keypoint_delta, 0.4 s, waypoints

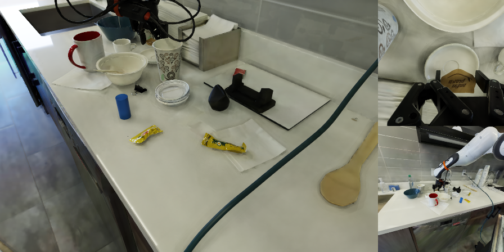R -132 327 851, 1 98 21, -84 -11 53, 62. Camera 387, -1 63 78, 100 1 0

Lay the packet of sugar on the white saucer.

R502524502486497513513499496
